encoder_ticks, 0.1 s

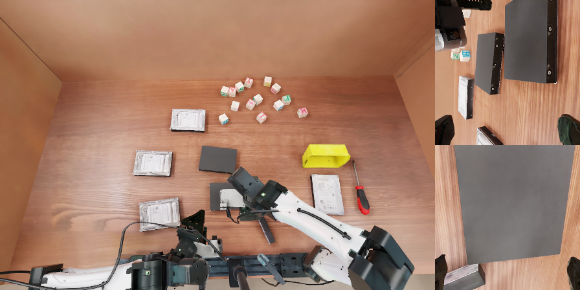R joints 46 88 52 -41 3 -46, 212 -37 71, 18 14 -97, 98 1 18, 90. L joints -86 25 15 -40 -46 33, 133 104 119, 76 -39 -52, -57 -2 -82, 71. Camera 74 56 881, 38 0 -92, -1 -100 0
2575,3044,2644,1576,2077,1529,90,1072,2332,2215,1593,1525,2425,71

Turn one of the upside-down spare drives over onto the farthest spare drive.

2582,3055,2644,1584,2078,1518,91,1072,2332,2215,1593,1525,2425,70
